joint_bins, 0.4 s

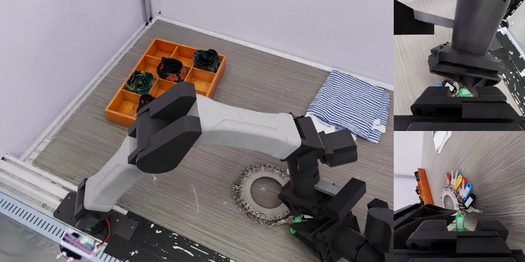R joints 23 42 10 -12 -21 65, 153 -133 44, 48 60 -65, -31 -57 -76, 18. L joints -60 126 103 -50 26 51, 199 -121 42, -25 -45 -86, -90 43 4, 14. Camera -126 -3 719, 53 22 -82, 40 -92 1

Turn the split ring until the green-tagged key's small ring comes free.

128 128 128 128 128 127 0 129 128 128 129 128 129 48
